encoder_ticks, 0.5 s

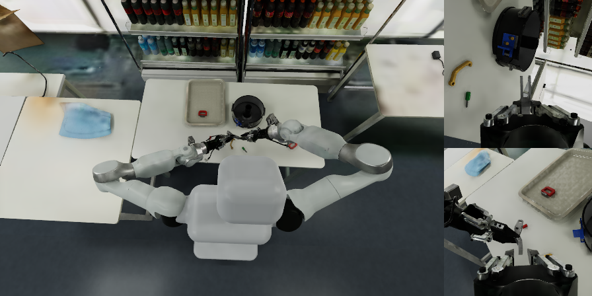R joints -115 -35 60 114 105 -16 -23, 408 -60 180, 12 74 -66, 78 -48 -40, 24. L joints 6 -25 61 -124 -166 -5 1, 414 -15 165, 50 -80 -33, 40 -12 91, 17. Camera -42 17 1303, 32 2 -95, 3 -100 -1
741,1654,2733,3349,3240,1864,1784,24,2118,1765,2739,634,154,1986,2059,17

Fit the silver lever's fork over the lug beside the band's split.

704,1622,2749,3340,3257,1886,1803,23,2118,1765,2739,634,154,1986,2059,0
